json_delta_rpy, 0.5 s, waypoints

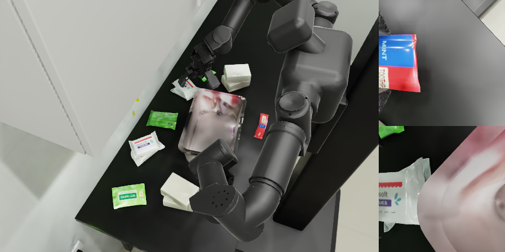R 460 -174 96, 31 -20 -93, 56 83 0, 100. L 150 306 35, 1 0 -100, 67 74 1, 64. Camera 59 803 1167, 23 -55 -80, -92 -39 1

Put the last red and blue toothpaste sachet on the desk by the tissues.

{"right": {"position": {"x": 1.8, "y": 4.2, "z": -22.2}, "rotation": {"roll": -0.4, "pitch": -0.4, "yaw": -0.9}, "grip": 0.93}, "left": {"position": {"x": -3.1, "y": -0.8, "z": -3.1}, "rotation": {"roll": -0.1, "pitch": 0.3, "yaw": 0.0}, "grip": 0.37}}
